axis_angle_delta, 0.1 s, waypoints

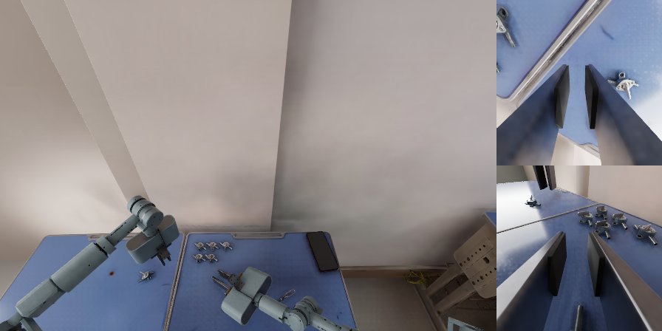R 436 111 37, 54 76 -37, 81 -58 0, 23. L 490 310 60, 1 0 -100, -72 70 -1, 16. Base. Camera 72 1 872, 75 1 -66, 0 -100 -1

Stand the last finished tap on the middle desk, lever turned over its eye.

right position: 0.0 0.0 0.0; rotation: -0.63 0.40 0.66 0.4; gripper: 2.2
left position: -2.1 8.9 -0.2; rotation: 0.02 0.01 1.00 21.0; gripper: 1.6
base: 0.0 0.0 0.1
